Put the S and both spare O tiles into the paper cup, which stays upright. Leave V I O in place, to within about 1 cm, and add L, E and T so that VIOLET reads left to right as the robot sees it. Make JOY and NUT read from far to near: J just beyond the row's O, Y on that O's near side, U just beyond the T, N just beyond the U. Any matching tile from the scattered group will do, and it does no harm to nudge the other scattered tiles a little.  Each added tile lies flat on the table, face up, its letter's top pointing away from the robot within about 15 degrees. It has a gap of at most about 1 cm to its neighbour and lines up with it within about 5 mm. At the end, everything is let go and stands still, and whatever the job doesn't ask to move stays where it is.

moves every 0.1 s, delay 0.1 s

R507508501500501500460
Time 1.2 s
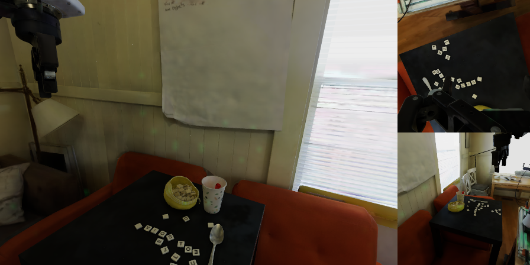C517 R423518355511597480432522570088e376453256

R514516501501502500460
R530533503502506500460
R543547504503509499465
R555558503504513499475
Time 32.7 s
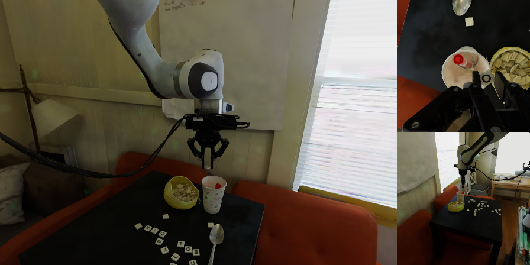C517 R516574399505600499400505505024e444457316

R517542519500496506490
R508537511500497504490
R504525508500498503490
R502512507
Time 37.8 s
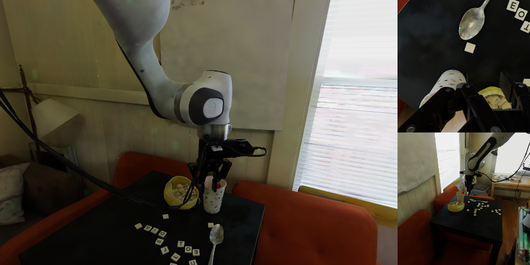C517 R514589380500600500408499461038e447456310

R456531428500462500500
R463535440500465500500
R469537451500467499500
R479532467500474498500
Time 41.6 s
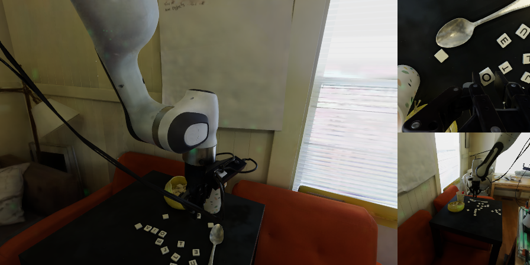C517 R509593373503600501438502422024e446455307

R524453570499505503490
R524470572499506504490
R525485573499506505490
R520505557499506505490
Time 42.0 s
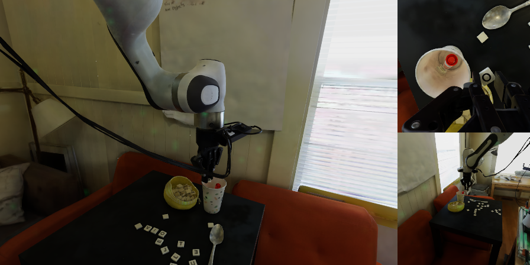C517 R515580392504600501436503423024e446456311

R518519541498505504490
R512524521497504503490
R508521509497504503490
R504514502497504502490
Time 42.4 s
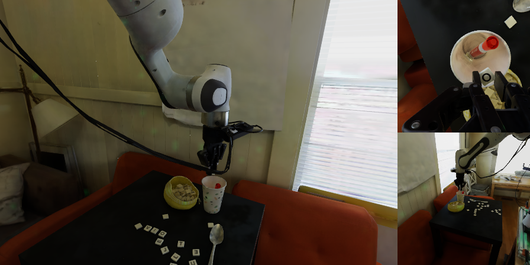C517 R519584405501600502434502425024e454464318

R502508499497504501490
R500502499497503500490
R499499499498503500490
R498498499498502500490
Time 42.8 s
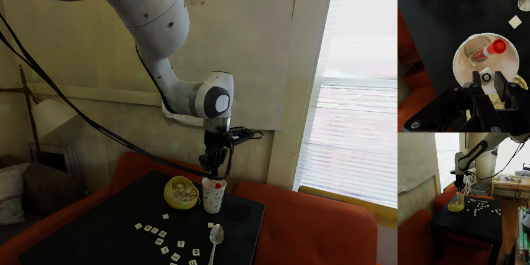C517 R520588405500600501433501426024e456467319

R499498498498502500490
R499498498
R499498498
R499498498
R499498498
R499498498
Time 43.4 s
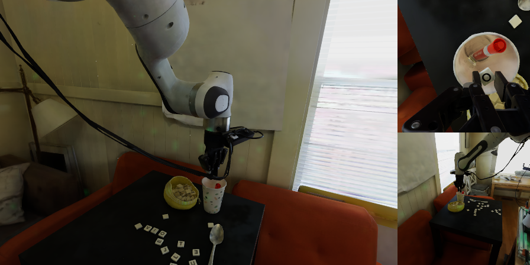C517 R520588406501600501432501427024e456467319

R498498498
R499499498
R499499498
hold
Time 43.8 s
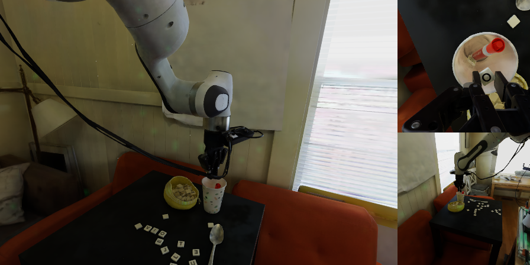C517 R520587405501600500431500427024e456467319

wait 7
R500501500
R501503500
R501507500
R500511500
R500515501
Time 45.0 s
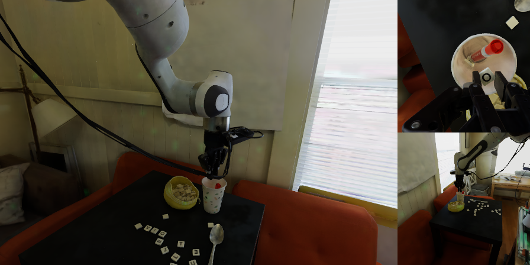C517 R520588405500600499431500427024e456467319

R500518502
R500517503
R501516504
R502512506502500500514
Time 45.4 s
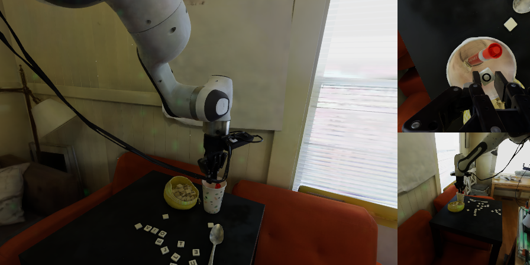C517 R519591403499600498431498427024e457468320

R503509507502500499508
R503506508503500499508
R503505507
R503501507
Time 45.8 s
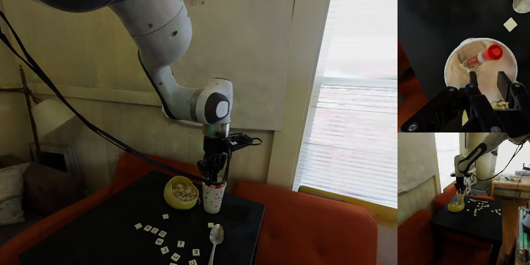C517 R519593403499600497432497427032e458469320

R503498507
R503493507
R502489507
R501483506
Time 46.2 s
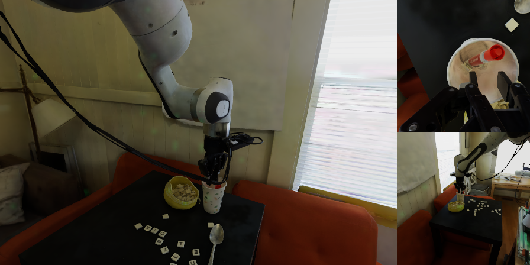C517 R520592404499600498431498427032e458469320

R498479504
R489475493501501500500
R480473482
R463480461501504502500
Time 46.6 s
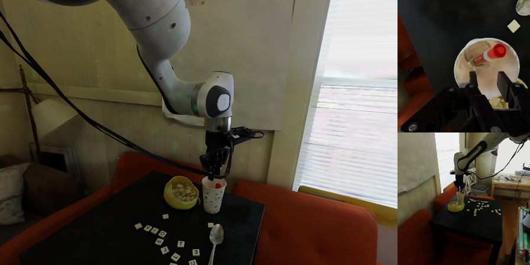C517 R521586404502600498431500427032e455466318

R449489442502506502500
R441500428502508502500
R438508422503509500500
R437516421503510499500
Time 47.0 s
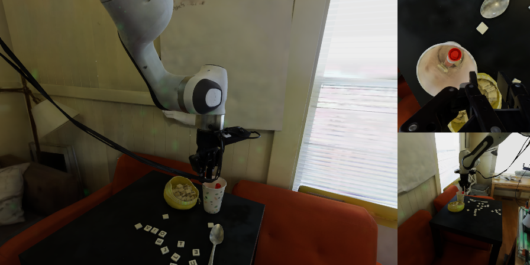C517 R511585391499600497427497431032e448458313

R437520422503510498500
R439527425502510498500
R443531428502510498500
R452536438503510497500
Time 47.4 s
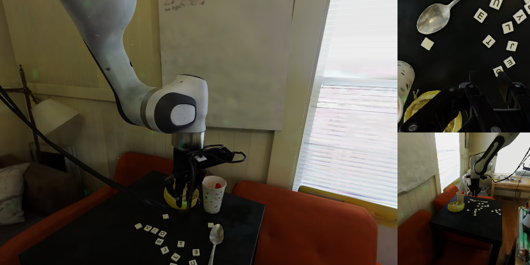C517 R493594366497600497421496439032e437450306

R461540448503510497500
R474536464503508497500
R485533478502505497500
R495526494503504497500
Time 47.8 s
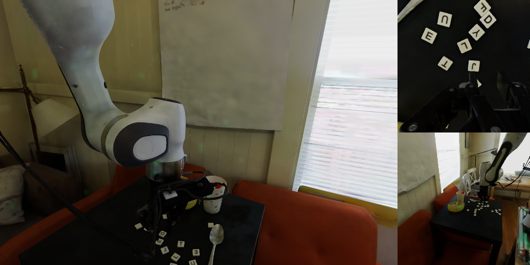C517 R483606352498600497416497445032e436449304

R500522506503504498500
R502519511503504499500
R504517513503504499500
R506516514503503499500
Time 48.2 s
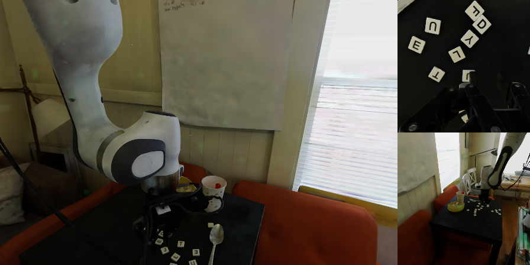C517 R483611352499600497415497448032e440451306

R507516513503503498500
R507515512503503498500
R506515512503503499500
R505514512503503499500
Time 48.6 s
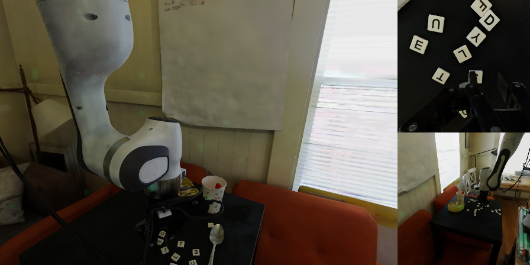C517 R484615354499600497413498450032e444454309

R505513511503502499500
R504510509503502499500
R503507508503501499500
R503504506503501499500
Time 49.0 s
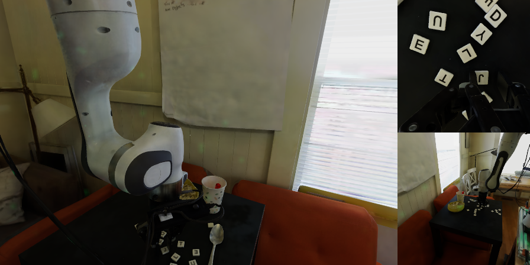C517 R484618355498600497412497452032e447456311

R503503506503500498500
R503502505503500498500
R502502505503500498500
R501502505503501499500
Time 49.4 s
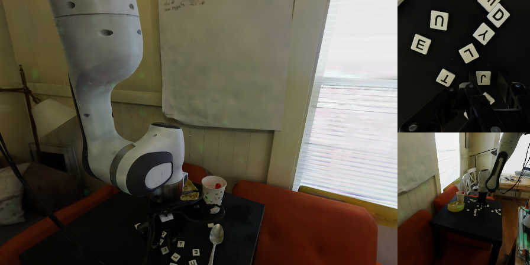C517 R485618356499600497412498452032e447457311

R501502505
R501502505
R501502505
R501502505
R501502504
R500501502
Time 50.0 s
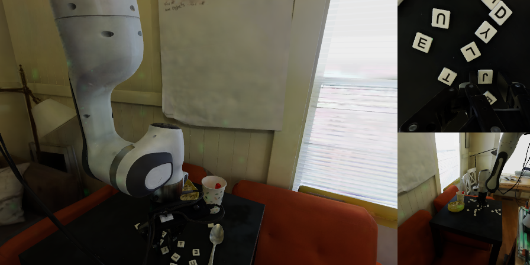C517 R485618357499600499412499452032e448457311

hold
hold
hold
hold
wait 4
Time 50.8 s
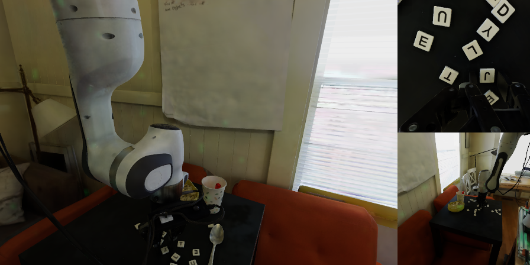C517 R485619357500600500412500453032e448457311

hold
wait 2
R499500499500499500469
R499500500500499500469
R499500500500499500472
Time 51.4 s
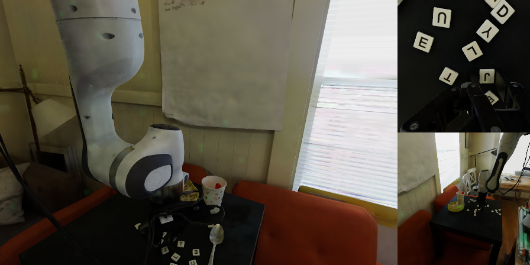C517 R485619357500600500412499453018e448457311

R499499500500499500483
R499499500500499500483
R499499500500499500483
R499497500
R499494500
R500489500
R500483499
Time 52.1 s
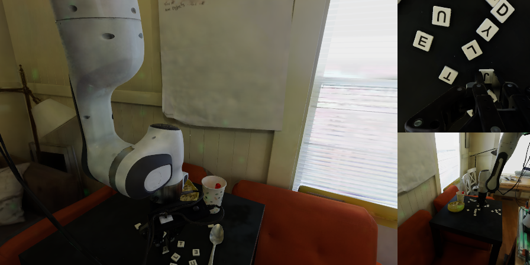C517 R485618357499600500412500453017e448457311

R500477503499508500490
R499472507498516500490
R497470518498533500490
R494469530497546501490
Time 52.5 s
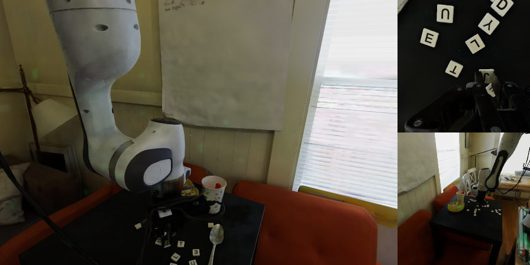C517 R486614360500600502406501466017e445455310

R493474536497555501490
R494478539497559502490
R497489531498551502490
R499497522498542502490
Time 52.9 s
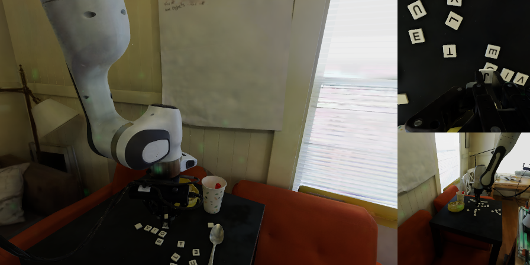C517 R484608370501600502401501514017e440453313

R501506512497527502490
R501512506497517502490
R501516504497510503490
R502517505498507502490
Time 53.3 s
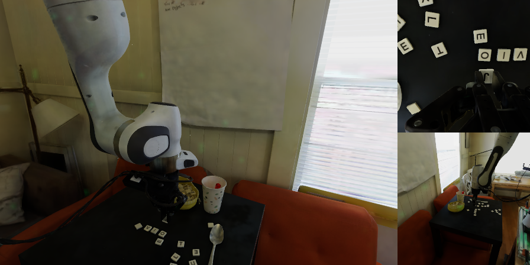C517 R483609374501600501409500541017e439454317

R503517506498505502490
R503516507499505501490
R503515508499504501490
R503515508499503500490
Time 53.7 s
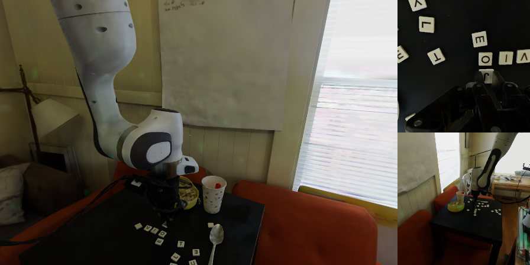C517 R484613374500600500411500545017e441456319

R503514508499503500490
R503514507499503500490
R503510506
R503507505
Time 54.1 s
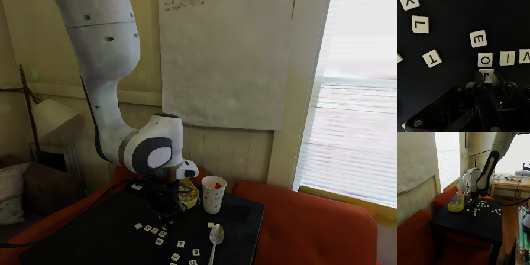C517 R483616375499600500412499547017e443458321

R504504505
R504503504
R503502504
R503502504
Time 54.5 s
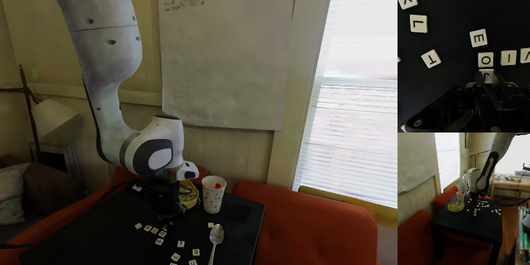C517 R484617375499600500412499547017e444459322

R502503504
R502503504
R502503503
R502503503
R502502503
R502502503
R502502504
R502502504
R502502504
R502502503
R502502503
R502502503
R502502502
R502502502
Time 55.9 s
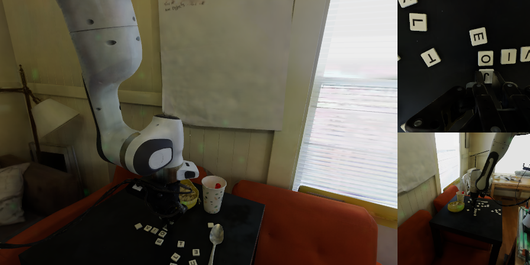C517 R484617376500600500412500548017e444459322

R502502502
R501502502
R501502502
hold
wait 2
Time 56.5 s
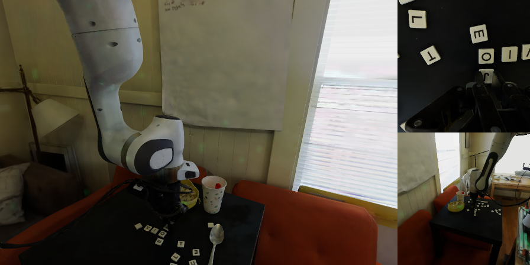C517 R484617376500600500412500548017e444460323

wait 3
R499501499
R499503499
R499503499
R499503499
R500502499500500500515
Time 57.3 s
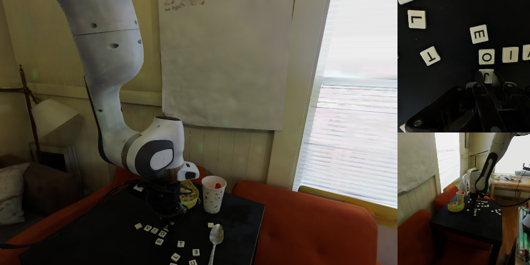C517 R484618376500600500412500548017e444460323

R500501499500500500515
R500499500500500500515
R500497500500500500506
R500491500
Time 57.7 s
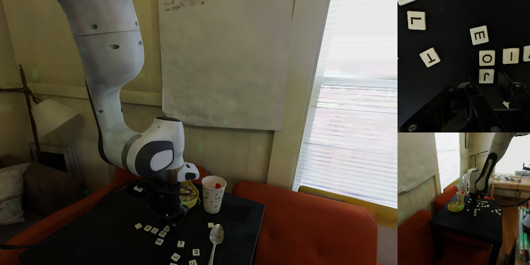C517 R484618376500600500412500548032e444460323

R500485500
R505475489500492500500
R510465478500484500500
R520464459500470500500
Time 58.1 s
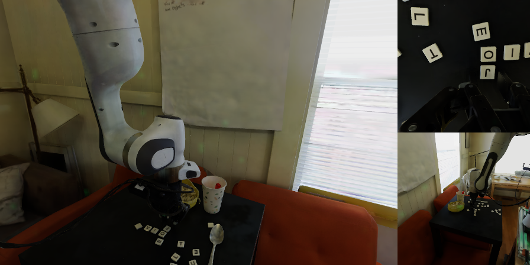C517 R486616376500600500410500544032e444459321

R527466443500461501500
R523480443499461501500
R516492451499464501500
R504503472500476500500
